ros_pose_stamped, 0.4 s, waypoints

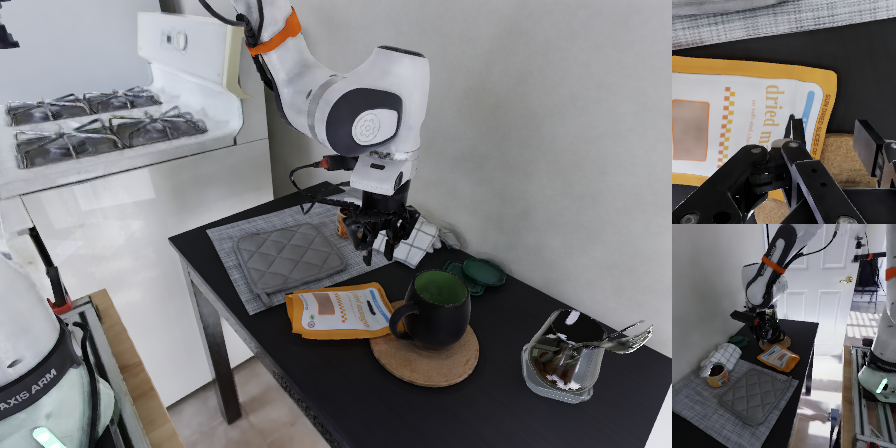R 514 -57 98, 0 3 -100, 94 -33 -1, 40. Camera 101 -424 508, 55 65 -53, 77 -64 1
pose: {position: {x: 0.5139, y: -0.0566, z: 0.0976}, orientation: {x: -0.815, y: -0.580, z: -0.008, w: 0.012}}
gripper: {position: 0.0403}

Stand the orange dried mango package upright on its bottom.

pose: {position: {x: 0.5294, y: -0.0599, z: 0.0123}, orientation: {x: -0.851, y: -0.525, z: -0.002, w: -0.001}}
